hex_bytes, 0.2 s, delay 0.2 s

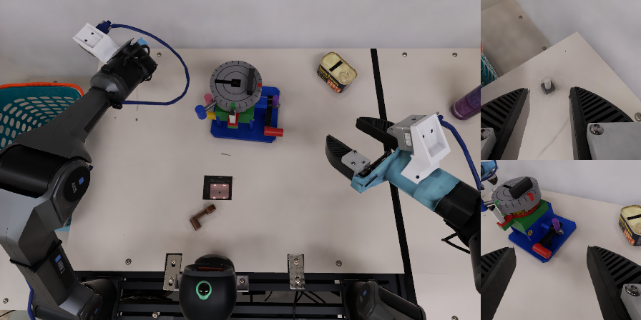R 193 490 197, -55 44 71, 83 19 52, 69. L -322 612 421, -53 73 44, 59 -6 80, 37. Camera 685, -1 96 29, 100 1 0

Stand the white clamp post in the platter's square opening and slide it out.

8008008008008008004397E48008288127FF82A998
